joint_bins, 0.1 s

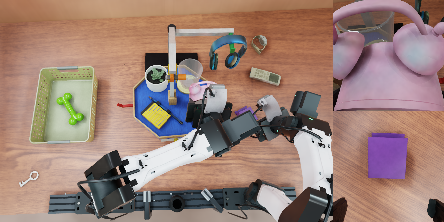R joints -21 74 42 -43 -17 -47, 250 -297 88, 35 18 -92, 46 -89 1, 81. L joints -67 108 90 -49 -52 -52, 290 -83 203, 81 9 -57, 2 -99 -13, 84. Camera 33 31 895, 32 0 -95, -2 -100 -1

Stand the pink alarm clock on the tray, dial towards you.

128 128 128 128 128 128 218 129 128 128 130 129 129 117
